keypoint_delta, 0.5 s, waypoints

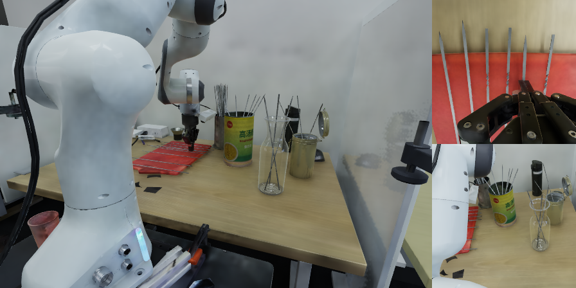R -115 343 990, 1 100 1, -34 2 -94, 3. Camera 386, 0 31 95, 100 0 0

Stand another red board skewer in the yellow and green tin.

R501473492497500492500499500
